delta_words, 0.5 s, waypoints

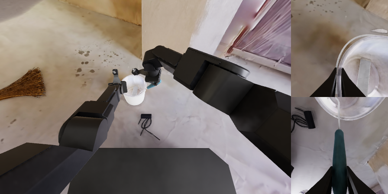R 56 567 416, 21 98 3, 18 -7 98, 24. L -157 678 474, -2 71 70, 100 -5 8, 8. Base. Camera 826, 0 87 50, 100 0 0

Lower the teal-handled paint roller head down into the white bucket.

R left 2 down 3 away 1 close 24 L left 3 tipleft 1 close 8 B500500500
